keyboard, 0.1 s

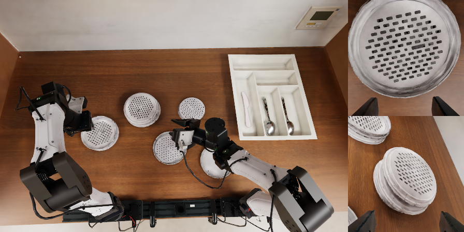R 12 772 252, -83 35 43, 15 -61 78, 49. L -318 797 255, 12 99 5, 98 -13 14, 42. Camera 931, 2 93 36, 100 -2 0

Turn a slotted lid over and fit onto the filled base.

R> a5 r6 w1 i9 q2 L> a11 r3 w3 k1 j1 x1
